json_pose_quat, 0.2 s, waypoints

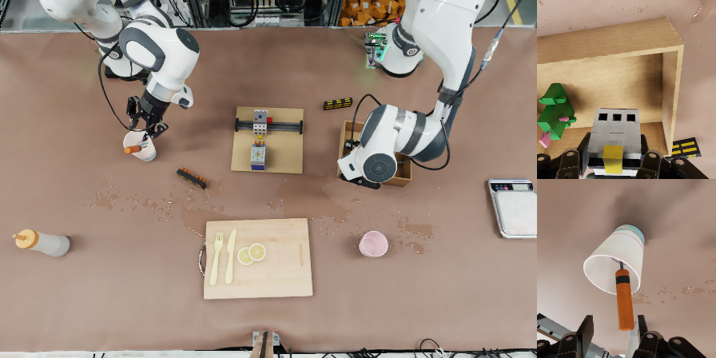R 390 -380 176, 33 -59 -74, 64 72 -29, 46. L 406 331 104, -54 19 -82, -32 -95 -1, 45. Camera 860 27 1056, -34 -1 -94, 0 100 -1
{"right": {"position": [0.390, -0.380, 0.176], "rotation": [0.266, 0.284, 0.887, -0.248], "gripper": 0.046}, "left": {"position": [0.406, 0.331, 0.104], "rotation": [0.054, -0.941, 0.154, 0.296], "gripper": 0.045}}

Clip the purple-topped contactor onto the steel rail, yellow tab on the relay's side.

{"right": {"position": [0.391, -0.380, 0.176], "rotation": [0.267, 0.284, 0.887, -0.248]}, "left": {"position": [0.408, 0.330, 0.104], "rotation": [0.054, -0.941, 0.155, 0.296], "gripper": 0.005}}
